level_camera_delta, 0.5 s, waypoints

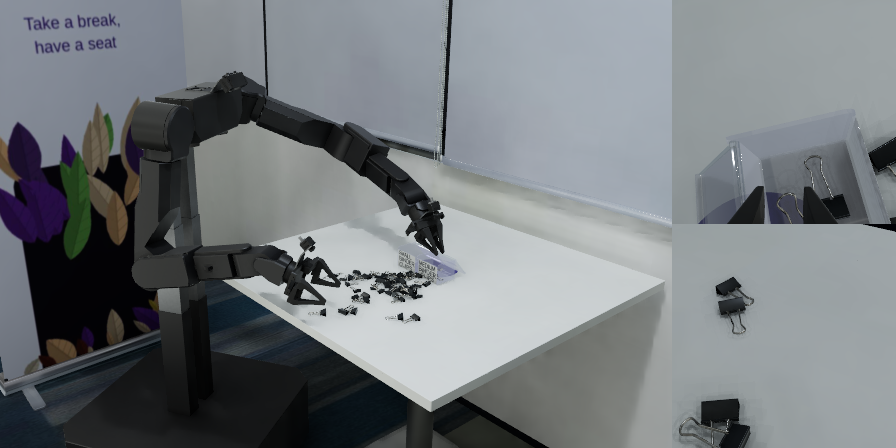R -17 733 1538, 88 34 -32, -34 0 -94, 99. L 276 727 1783, 40 67 -62, -90 15 -41, 16. Camera 802, 0 34 94, 100 0 0

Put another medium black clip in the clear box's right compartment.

R502498500 L468473518518518496515
